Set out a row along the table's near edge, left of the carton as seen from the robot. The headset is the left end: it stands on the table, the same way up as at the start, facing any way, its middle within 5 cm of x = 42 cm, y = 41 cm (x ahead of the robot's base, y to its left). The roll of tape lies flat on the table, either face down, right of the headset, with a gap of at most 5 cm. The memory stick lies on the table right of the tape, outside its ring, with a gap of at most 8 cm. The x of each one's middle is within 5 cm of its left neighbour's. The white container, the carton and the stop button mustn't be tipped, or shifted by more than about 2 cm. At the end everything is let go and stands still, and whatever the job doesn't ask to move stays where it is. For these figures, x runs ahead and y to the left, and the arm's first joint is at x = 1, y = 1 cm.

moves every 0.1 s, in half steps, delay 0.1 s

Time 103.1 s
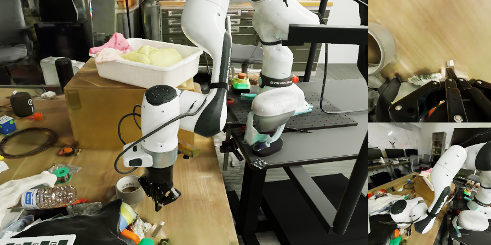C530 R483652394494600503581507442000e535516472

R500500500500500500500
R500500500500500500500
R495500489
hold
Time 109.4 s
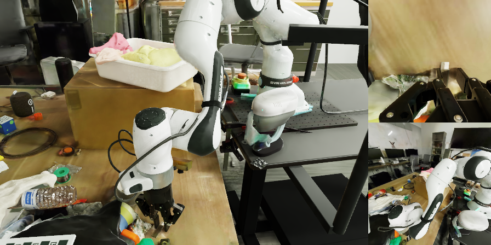C530 R484665387504600501593497463029e530530470

R503496502
R503496502
R503496502
R503496502
R500498503502502501500
R499502504500504503500
R496504505501506506500
R495506504501508508500
R495506504501508508500
R495506504500506507500
R498504503500504507500
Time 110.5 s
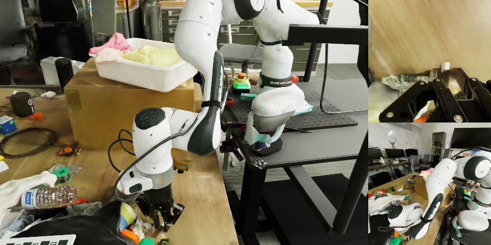C530 R484665387504600501592497462029e530530470

R498504503500504507500
R498504503500504507500
R498504503500504507500
R498504503501504506500
R499504504501504506500
R499504504501504506500
R499504504501504506500
R499504504501504506500
R499504504501504506500
R499504504501504506500
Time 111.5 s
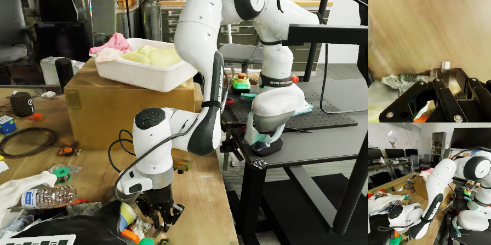C530 R484665387504600500592497461029e530530470

R498504506501502506500
R500504507
R500504507
R500504507
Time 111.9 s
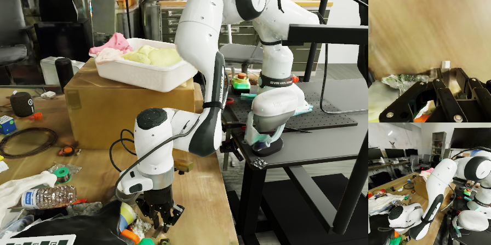C530 R484665386502600500591498460029e531530469

R500504507
R500504507502500504471
R500504507502500504471
R503504507500500503475
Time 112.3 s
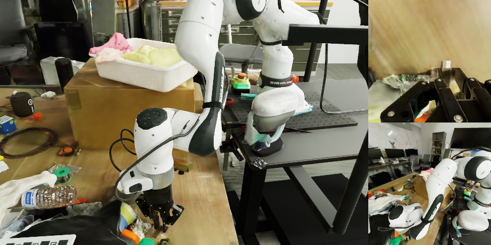C530 R483665387502600500591498459020e531530469

R506504505502498501485
R506504505502498501486
R506504505502498501486
R506504505
R506504505
R506504505
R508504503
R506504505
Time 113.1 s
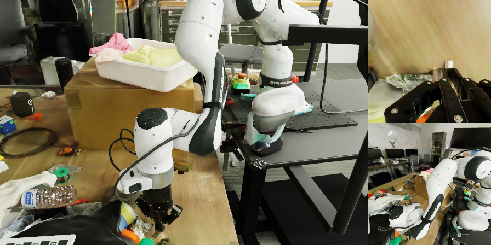C530 R483665387501600500592499460014e531530469

R506504505
R506504505
R506504505
R506504505
R506504505
R506504505
R506504505
R506504505
R506504505
R506504505
R506504505
R506504505
R506492505
R506482505
R509464511
R507448517
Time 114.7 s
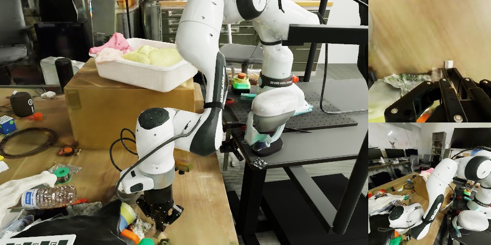C530 R484665387501600500592499460014e531529469

R504448515
R499452512
R496462509
R494472508
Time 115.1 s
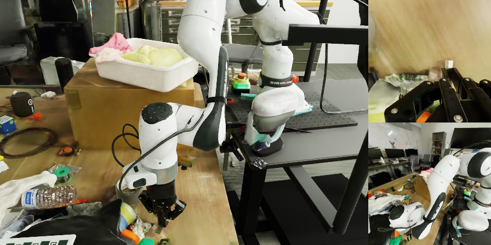C530 R485661388500600501592500461014e532526470

R493478507
R494478505
R492478504
R493478503
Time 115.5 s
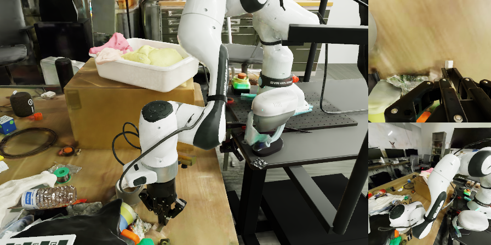C530 R485661389500600501592500461014e532525470

R497482500
R498484499
R498484499
R498484499
R498484499
R498484499
R500486500
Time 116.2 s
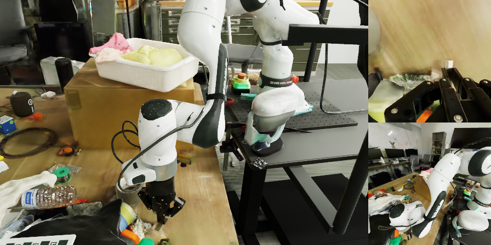C530 R485660389500600501592500460014e532524471

R502490501
R503494502
R503498502
R503500502
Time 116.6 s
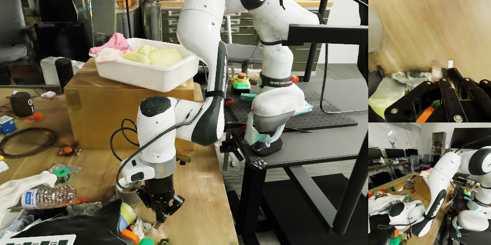C530 R484658389500600500592500460014e532523471

hold
hold
hold
hold
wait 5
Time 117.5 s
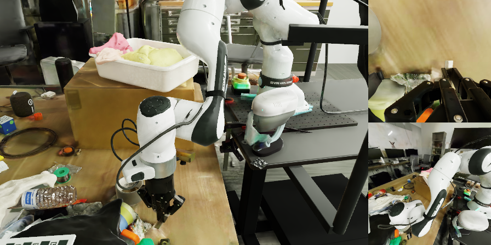C530 R485658389501600501592499460014e532523472

hold
R507494527505514504490
R515490555509528509490
R515490558509528509490
R518486574511534513490
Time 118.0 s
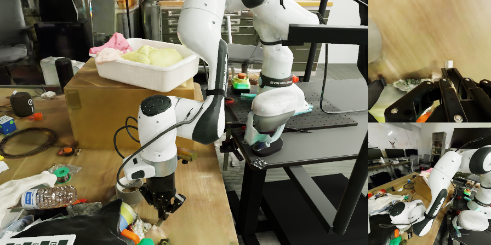C530 R486658392501600503589500454014e533521472

R521482580511540515490
R518486565507534515490
R520484571508536516490
R523484578508538516490
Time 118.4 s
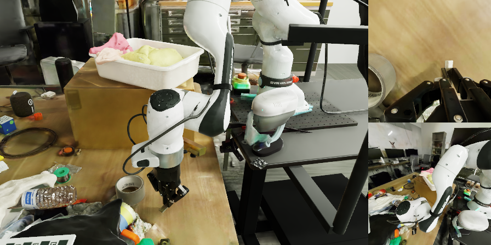C530 R488657403499600510579507439014e536514473

R518486565507532515490
R520486568505534516490
R521484574507538517490
R517486559505532516490
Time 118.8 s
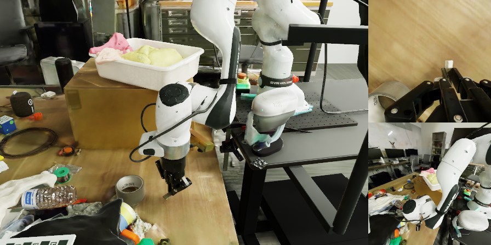C530 R491655414497599516566514426014e541508474

R519484566507534517490
R520484571507538517490
R515486558505530516490
R516488563507534517490
